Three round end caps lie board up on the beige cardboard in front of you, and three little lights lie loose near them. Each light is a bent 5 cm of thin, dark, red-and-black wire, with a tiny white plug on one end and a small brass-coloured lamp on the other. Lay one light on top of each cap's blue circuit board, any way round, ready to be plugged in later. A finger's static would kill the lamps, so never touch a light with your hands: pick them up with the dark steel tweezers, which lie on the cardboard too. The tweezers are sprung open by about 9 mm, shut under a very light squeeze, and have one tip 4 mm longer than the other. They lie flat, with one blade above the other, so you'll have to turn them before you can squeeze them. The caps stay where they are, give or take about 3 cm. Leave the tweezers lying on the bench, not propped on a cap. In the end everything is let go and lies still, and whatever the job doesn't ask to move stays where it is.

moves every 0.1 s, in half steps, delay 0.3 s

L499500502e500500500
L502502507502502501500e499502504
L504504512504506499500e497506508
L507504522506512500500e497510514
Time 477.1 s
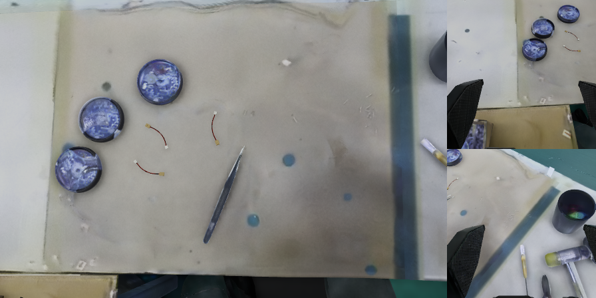C580 R549639274447559561579508561083e569631210 L418639230506559580600501492082e439636170

L509506529506516500500e494512517
L513508536508518501500e492514523
L517510542510522501500e493516525
L523510550512524502500e493520532
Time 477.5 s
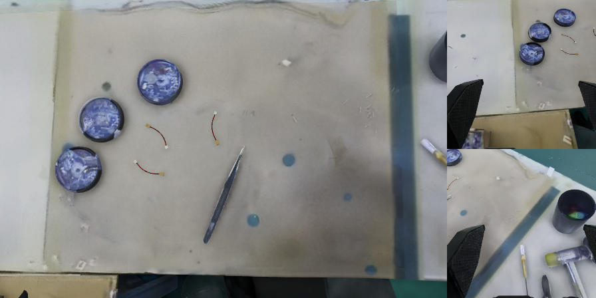C580 R549639274447559561579508561083e569631210 L419639233510557582599500488082e438637171

L529512557513528505500e494520536
L537510564515532505500e493520540
L544510568516536508500e493520544
L554508571518540508500e491520550
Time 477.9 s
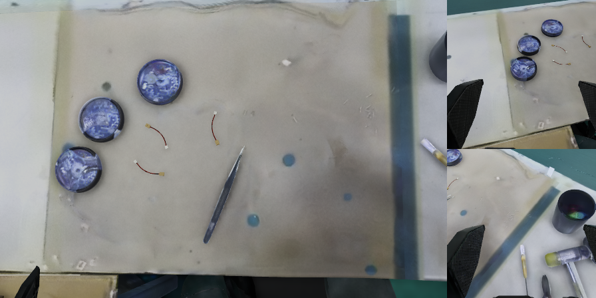C580 R549639274447559561579508561083e569631210 L422641241521550584597502475082e437640176

L566506573518544510500e494518555
L578504575519548513500e492516559
L589502573522552516500e496512562
L600502571524554517500e497510563
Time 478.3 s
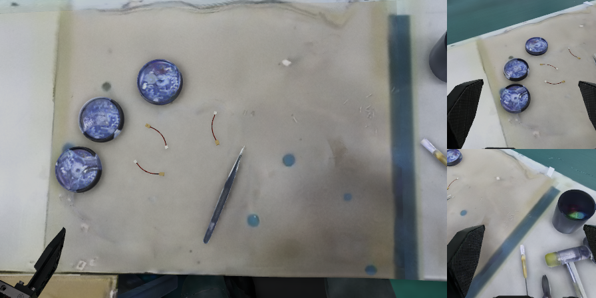C580 R549639274447559561579508561083e569631210 L430642253537542583589509456082e436644185

L611498564527558520500e498506567
L623496555528560524500e499502570
L630496545529562527500e501498570
L635500532530566529500e502492573
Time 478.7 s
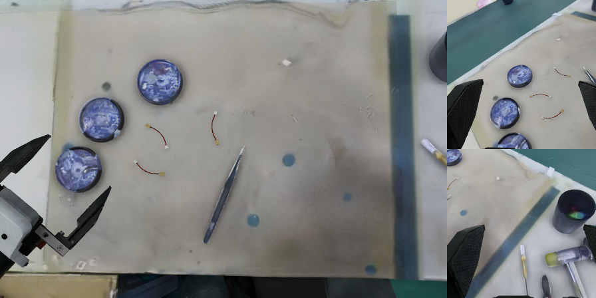C580 R549639274447559561579508561083e569631210 L444642266558535573571523433082e435646196

L638504518531568532500e505488572
L638508503533570533500e505484572
L635514488534572535500e507478570
L627522474534574537500e510474569
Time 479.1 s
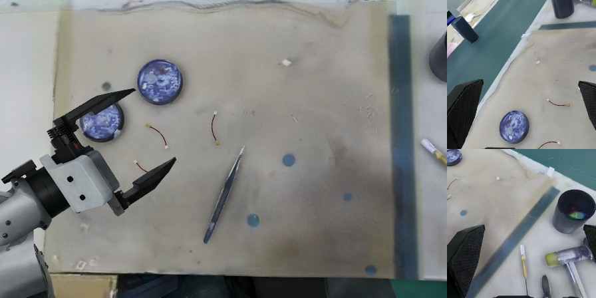C580 R549639274447559561579508561083e569631210 L466642274576535554537544419082e435645209

L615532461533574539500e511470565
L599542452532574541500e513468561
L581550443532574543500e514464558
L561556441531574545500e515462554
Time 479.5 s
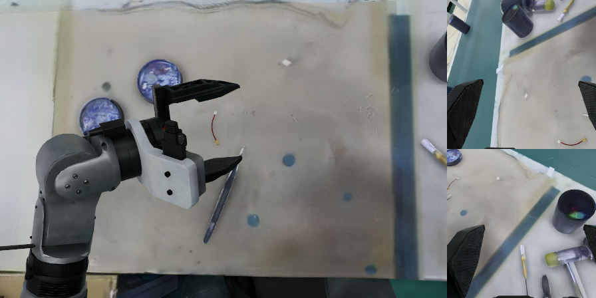C580 R549639274447559561579508561083e569631210 L488645273585545527491563423082e436641221

L537562441529572544500e517460550
L517566445525570545500e518460546
L496566450523568544500e517458542
L477564456520564545500e517458537
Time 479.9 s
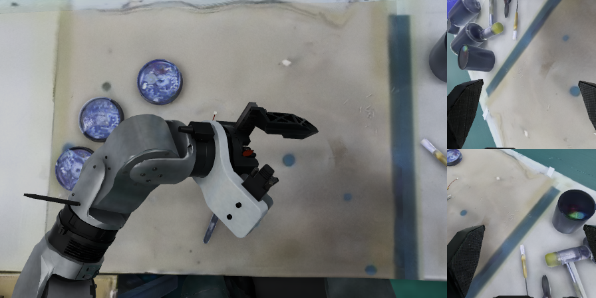C580 R549639274447559561579508561083e569631210 L500654265576565500444566450082e439635231

L462560464518562544500e516458533
L448552472514556545500e517458531
L439544481513552543500e516460527
L434536488509546541500e516462522
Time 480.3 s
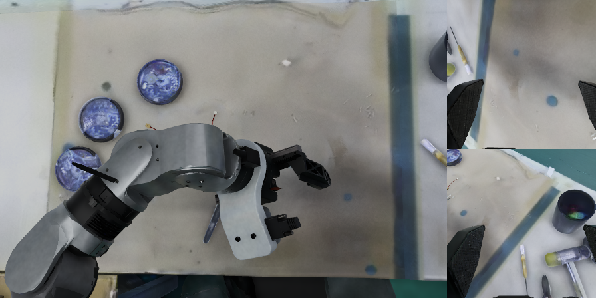C580 R549639274447559561579508561083e569631210 L499666257551584484414550486082e441628238

L432528495508542539500e514466520
L434518502507536536500e513468517
L437510506506530532500e510470514
L446504509505526527500e509472511
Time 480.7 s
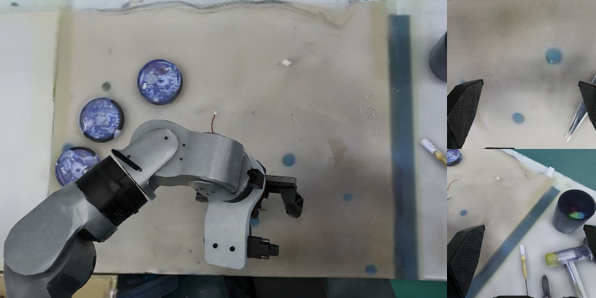C580 R549639274447559561579508561083e569631210 L488674253521595478405525516082e444622243

L454500510505520521500e507476509
L467496510505514516500e506482506
L480494510503508510500e504486506
L492492510502506505500e505490504
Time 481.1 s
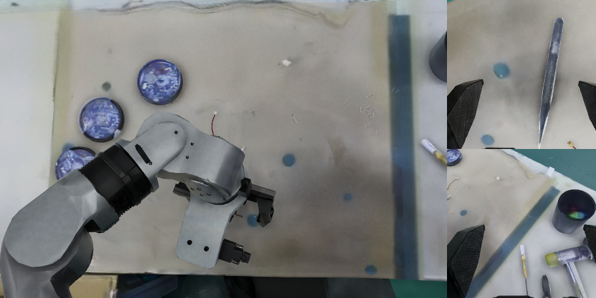C580 R549639274447559561579508561083e569631210 L477677253499598478406507533082e445618245

L499492510
L502490511
L502490511
L503490510
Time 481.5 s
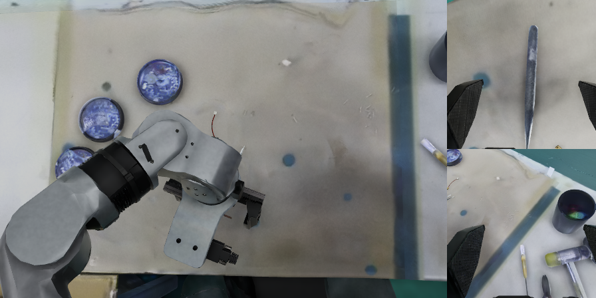C580 R549639274447559561579508561083e569631210 L474678253493597478407501538082e446617245

L505490510
L504494508
L502496505
L503498503
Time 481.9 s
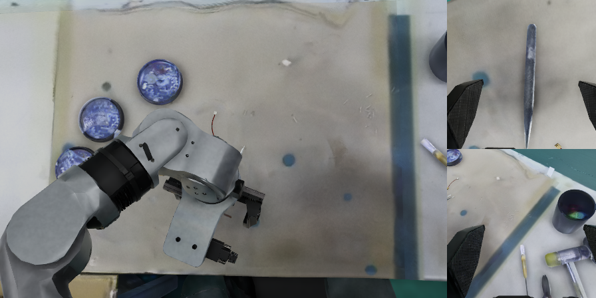C580 R549639274447559561579508561083e569631210 L474677253492597479408501538082e446617245

L504498501
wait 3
R500500500500500500460 L499502497500500500460
R500500500500500500460 L499504497500500500460
R500500500500500500460 L498506495500502500462
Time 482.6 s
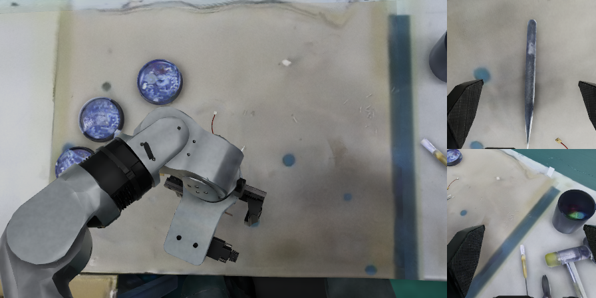C580 R549639274447559561579508561083e569631210 L474677254492598480408501539082e446616246

R500500500500500500472 L496510494500502500481
R500500500500500500484 L496512494500504500493
R500500500500500500495 L496510494
L495508496
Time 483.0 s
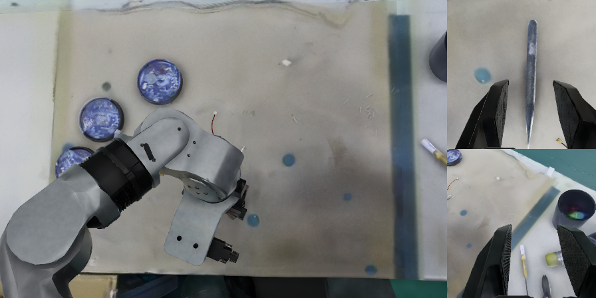C580 R549639274447559561579508561036e569631210 L474677254492598480408501539037e446616246

L498508495
L497510497
L499512497
L499512497
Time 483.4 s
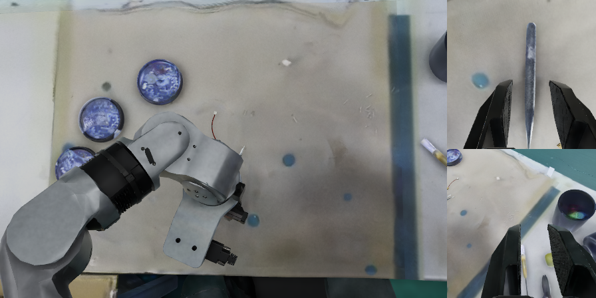C580 R549639274447559561579508561021e569631210 L474678253492598480408501540031e446617245

L499512497
Re505490493 L499512497
Re505490493 L499512497
L498512499
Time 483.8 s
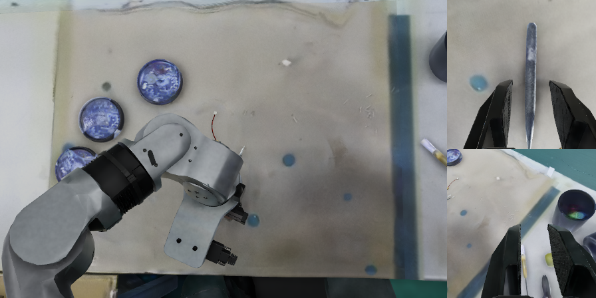C580 R549639274447559561579508561021e569631210 L474680253492598480408501540031e446618245

L496510499
R500500500 L500500500
L500500500
hold
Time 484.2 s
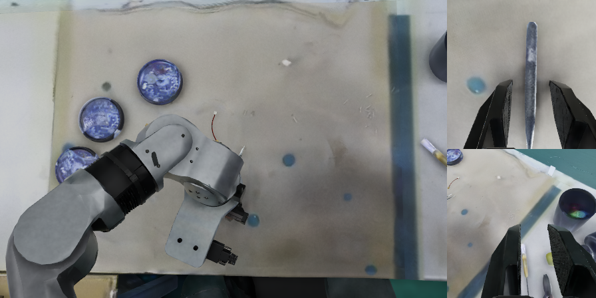C580 R549639274447559561579508561021e569630209 L474681253492598480409501540031e447619245

hold
hold
hold
L499500497500502500470
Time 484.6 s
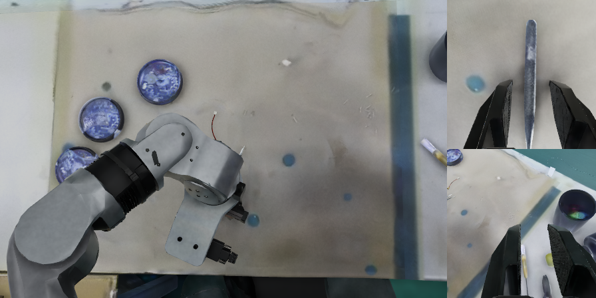C580 R548639274447559561579508561021e569630209 L474681254492598480408501540031e447619245

L498500495500502500470
L498500493500502500484
L498500495499500502493
L498500495499500502493
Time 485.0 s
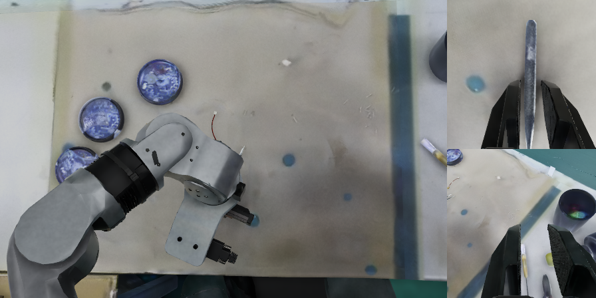C580 R548639274447559561579508561021e569630209 L474681253492598480409501541012e447619245

L497502497499498502493
hold
hold
hold
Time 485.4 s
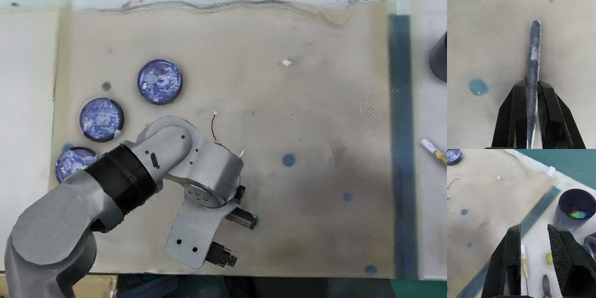C580 R548639274447559561579508561021e569630209 L474681253492598480409501541008e446619245

L504466508
L511432517
L511444512
L506476500
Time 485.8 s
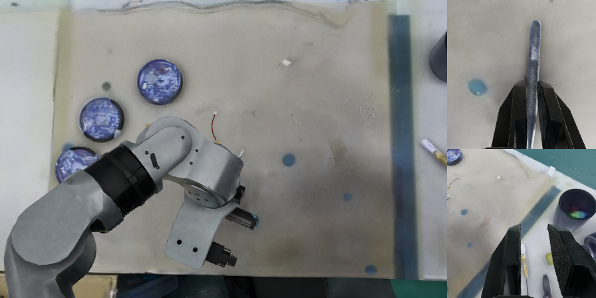C580 R548639274447559561579508561021e569630209 L474680253492598480409500541008e446618245

L501498496
hold
hold
hold
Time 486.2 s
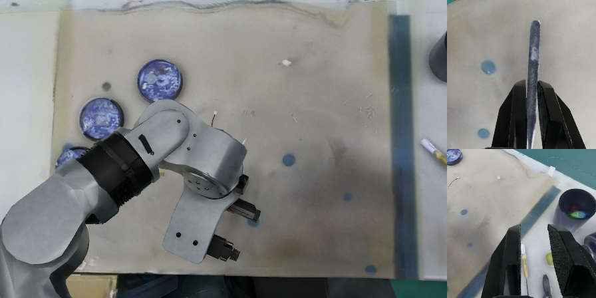C580 R549639274447559561579508561021e569630209 L475673255492598480409501540008e447613246

R488504498497498503500 L499498502502492494493
R479510495495494507500 L501498503504484489493
R469514491495492509500 L505498504505476485493
R477510494495494507500 L509498505506484489493
R474510495496494505500 L509498505506484489493
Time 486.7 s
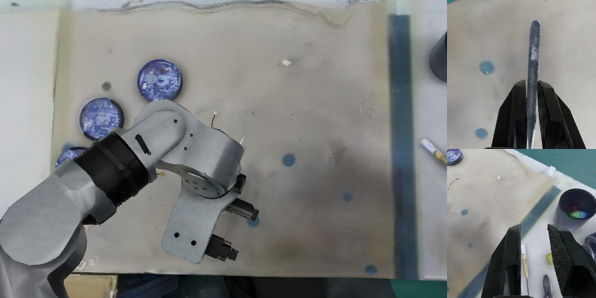C580 R548639274446559561579509561021e569630209 L474672255493598480407501538008e446613246

R473512493495494507500 L509498505506482487493
R467514491495492509500 L507496505507476486493
R475510493495494507500 L509496505506484489493
R474510495495492507500 L511496506506484487493
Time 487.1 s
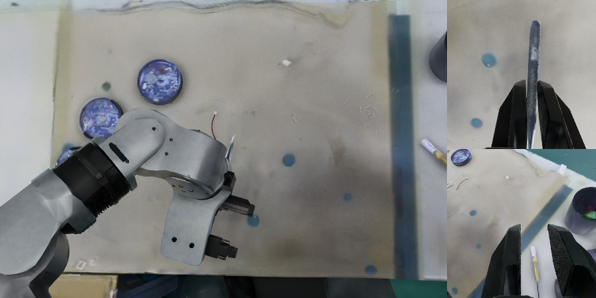C580 R544641273443558558577513563021e568631209 L474672255501598482404506527008e441613244

R471512492495492507500e498500495 L511496506507482486493
R467516491495492509500e496502494 L508496507508476484493
R473510493497492508500 L508496507506486489493
R472510495497492508500 L508496507506484489493
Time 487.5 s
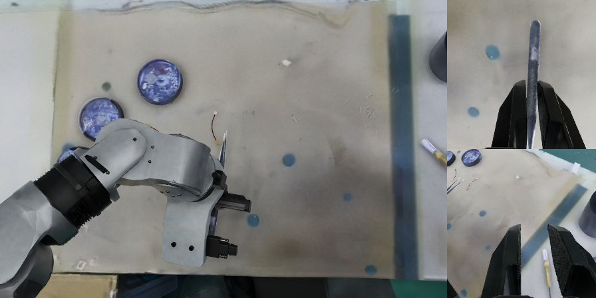C580 R540643272439557555574518564021e567633209 L474672255510598485402512515008e437614241

R470510494497492508500 L508496507506482487493
R465514490495492509500 L508494507508476484493
R475508493497494508500 L510494508506484487493
R473510493495492507500 L510494508506484487493
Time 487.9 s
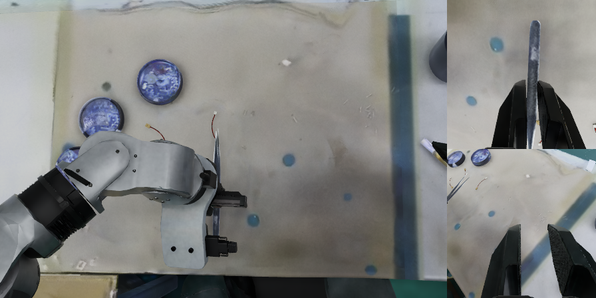C580 R536646271435556551571523566021e566633208 L475672255517598489402518504008e433615238

R471510492495492507500e501500498 L510494508507482486493
R465514490495490509500e499500497 L508494507510476484493
R473508493497492508500 L507494509508484490493
R475508493497492508500 L509492510508484490493
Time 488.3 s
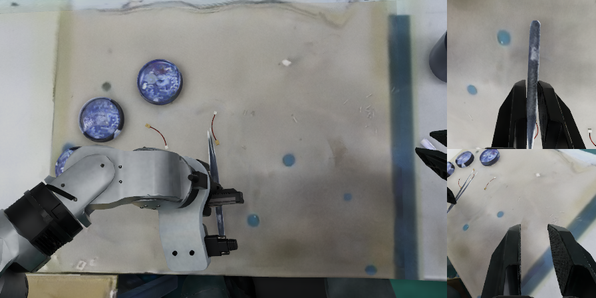C580 R532648270431554548568528567021e565635208 L475672256525597493403525492008e430616235

R471510492495494509500 L507494509507482486493
R467514493494492511500 L508494507508476484493
R475510493497494508500 L507494509508484490493
R475510493497492508500 L509492510508484488493
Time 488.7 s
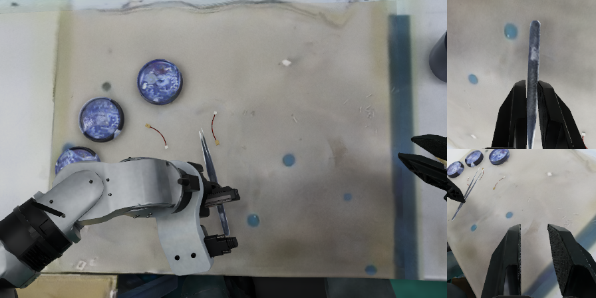C580 R528649269427552544565532569021e565635208 L475672256532595499407531482008e427617231

R473512493497492508500e500500500 L507492509509482486493
R467514491495492509500e499500502 L506492508510476484493
R475508493495494507500 L507492509508484490493
R473508493495492507500 L507492511508484490493
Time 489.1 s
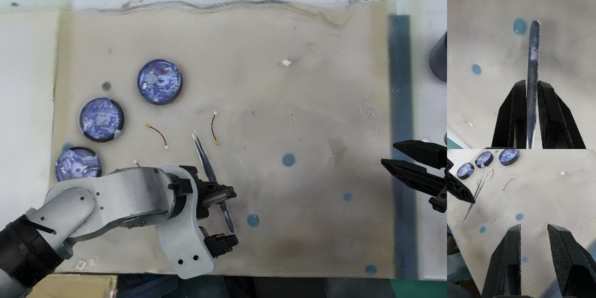C580 R524651267423550540561536571021e564636208 L476672256538592505412538472008e425618228

R469510491495492509500 L505492510508482488493
R465512490497490509500 L506492508510476484493
R475510493498494506500 L506492508508484490493
R475510493498494506500 L507490511510484489493
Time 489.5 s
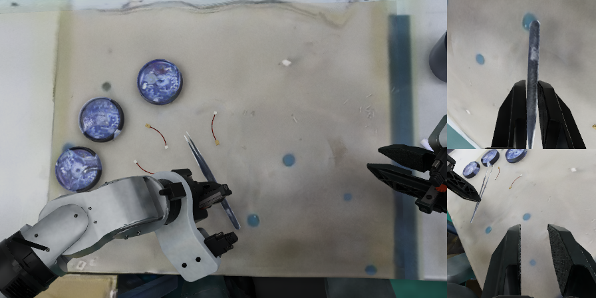C580 R520654266420548537557541571021e564637208 L476671257542590512418544463008e423619224

R471510492497492508500 L505492510508482488493
R465512490495492509500 L506492508509476486493
R475508493495492507500 L504492508508484490493
R475510493497492508500e501500504 L503490510510484491493
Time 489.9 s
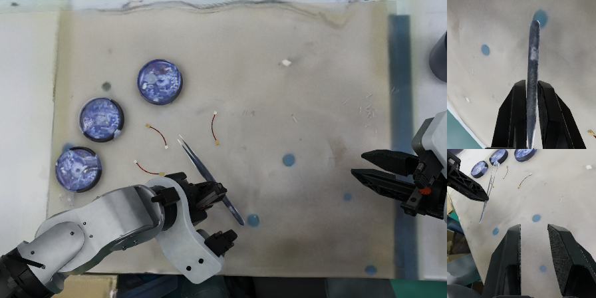C580 R516656265417545533553545572021e562638208 L476671257546586520426550454008e421620220

R471512492497492508500e501502504 L503490510510482489493
R463512489497490509500 L506492508510476484493
R472506490495492509500 L504492508508484490493
R472506490497492509500 L503490510510484491493
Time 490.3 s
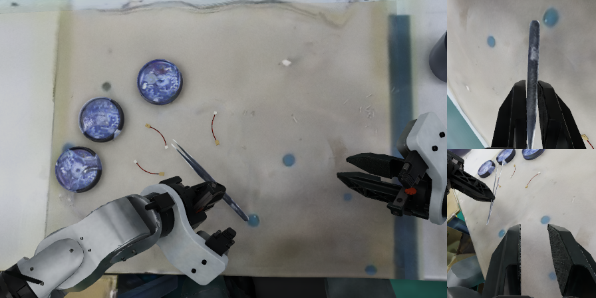C580 R513658264415543530549548572021e561639209 L477671258549583527436555447008e420621217

R470508490497492509500 L503490510510480489493
R463510489497492509500 L504492508509476486493
R474506491497492508500 L504490508510484491493
R474508491497492508500 L501490509510484491493
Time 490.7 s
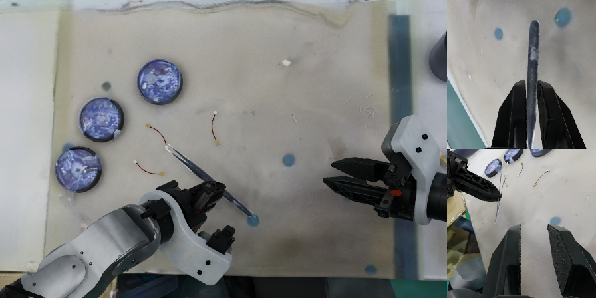C580 R509660263412540526545553572021e561640210 L477671258550579535446561441008e420623214

R472508490497492508500 L502490507510482491493
R467508491497490509500 L502490507508480488493
R470506490497490508500 L502488507510484491493
R472504490497492508500 L504490508510486491493
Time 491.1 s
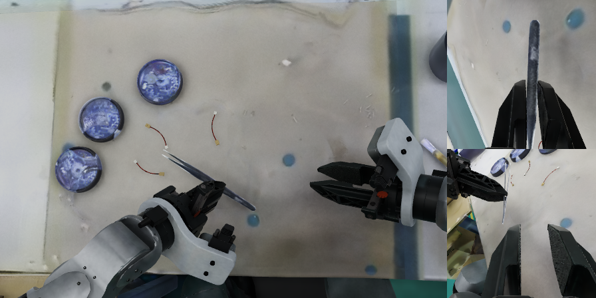C580 R505662262410537523541556572021e559642210 L477671259551575543458565437008e420625211

R474504489497492508500 L504490506509486493493
R475502492499492508500 L504490506507486492493
R475502492500492506500 L505490504507488492493
R477500492500494506500 L505490504507490492493
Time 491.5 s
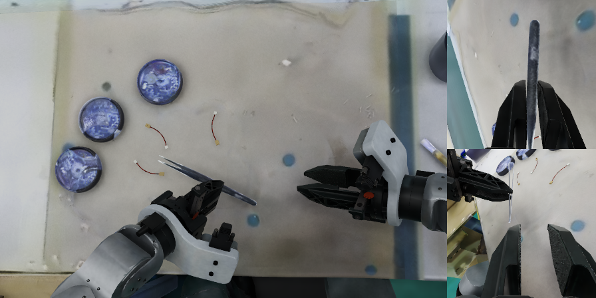C580 R501664261408534519537559572021e558643211 L477670259549571550468568434008e420626208

R477500492500494506500 L505490504509492493493
R481498493500494506500 L505490504508494494493
R481498493500492506500 L503490503508494496493
R482498492501494504500 L506490502506494496493
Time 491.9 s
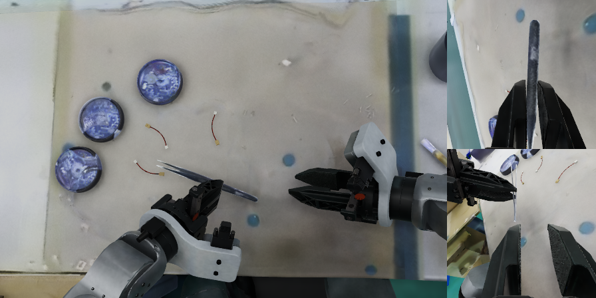C580 R499665260407532517534561571021e556644212 L477670259548569555476570433008e421628207

R482498492501494504500 L506490502506494494493
R481496493501494504500 L506490502506494494493
R483498494501494504500 L504490501506494496493
R481498493500494506500 L506490502506494496493
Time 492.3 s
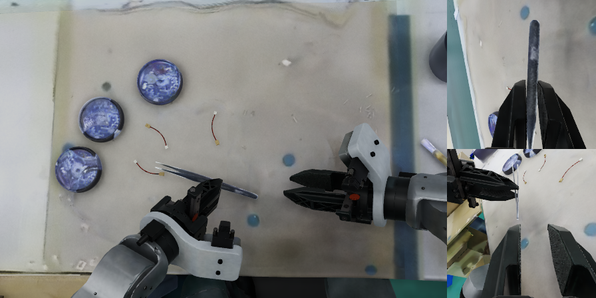C580 R497666260406531515532562571021e556645212 L477670260547567558481572433008e421629206

R481498493500494506500 L506490502506494494493
R481496493500494506500 L506490502506494494493
R481496493501494504500 L504490501508494496493
R482496492500494506500 L506488502508494496493e508516484
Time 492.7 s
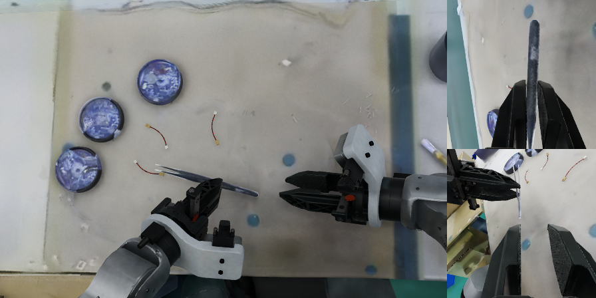C580 R496667260406530514531563571021e555645213 L477670260546565560485572433008e422630205

R482496492500494506500 L504490501506494496493e508516484
R483496494501494504500 L504488501506496496493
R485494495501494504500 L503488503507498498493
R487492495501494503500 L504490499
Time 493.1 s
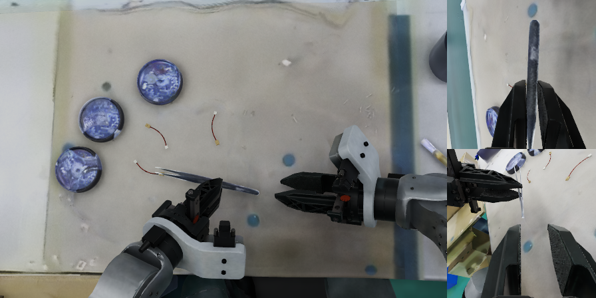C580 R494667259405528513529565571021e554646213 L477670260545564563490573433008e422632204

R489492494501494503500 L504490499
R489492494503494503500 L505492498
R489492494503496503500 L504494499
R491492495 L502496501
